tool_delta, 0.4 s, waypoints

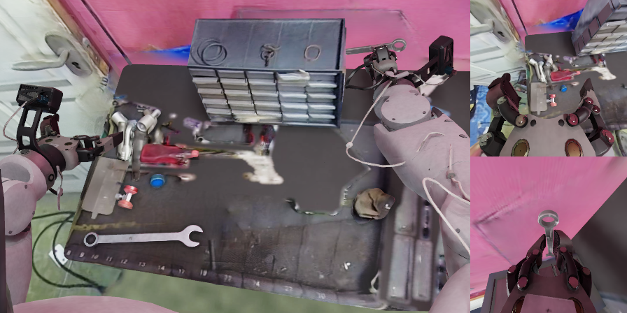R 160 778 586, -3 33 94, 17 93 -32, 13. L -394 668 392, 21 59 78, 97 -2 -24, 121. Camera 871, -16 89 42, 98 18 0

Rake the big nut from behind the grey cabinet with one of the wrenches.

R461510516503497502487
